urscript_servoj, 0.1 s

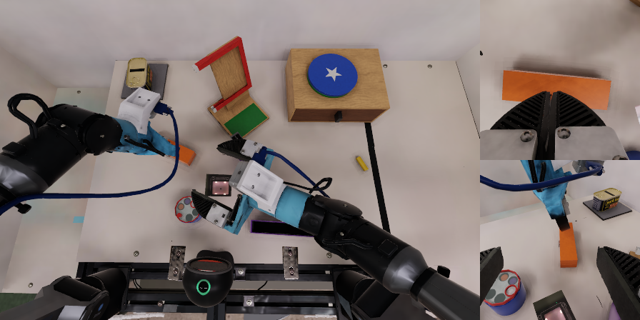R joints 39 80 -30 -47 -32 33, 240 34 160, 41 85 -34, 90 -43 0, 92. L joints -19 92 -60 0 46 2, 333 176 73, 28 -9 -96, -33 -94 0, 0. Camera 142 -26 585, 28 1 -96, 0 -100 -1
servoj([0.6805, 1.3904, -0.5195, -0.8130, -0.5577, 0.5828]) # right
rq_move(4) # right
servoj([-0.3399, 1.6041, -1.0457, -0.0040, 0.7971, 0.0324]) # left
rq_move(255) # left

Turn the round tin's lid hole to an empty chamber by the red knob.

rq_move(2) # right
servoj([-0.3439, 1.6026, -1.0452, -0.0039, 0.7897, 0.0308]) # left
